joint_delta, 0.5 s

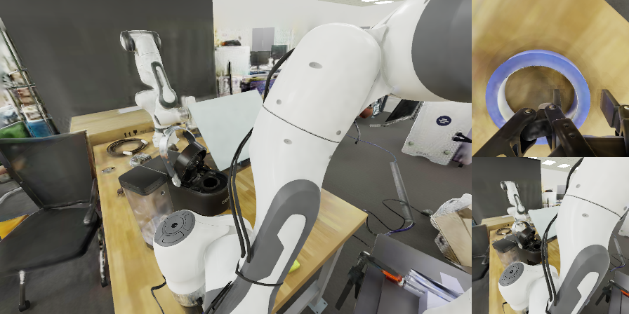R joints 15 38 17 -121 -26 155 24, 454 310 20, -3 -1 -100, -44 90 1, 45. Camera 243 395 617, 59 -63 -51, -74 -67 -3

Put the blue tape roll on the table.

R507499490494482526525455
